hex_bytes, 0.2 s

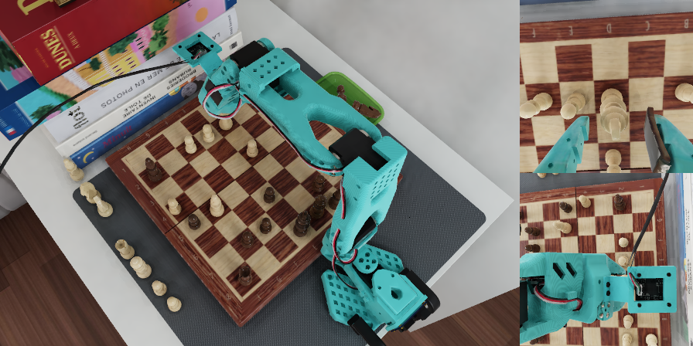R -40 479 346, -26 91 32, 78 0 63, 24. Camera 559, 0 89 45, 100 -1 0

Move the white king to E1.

7F981681B8007F97EDC59
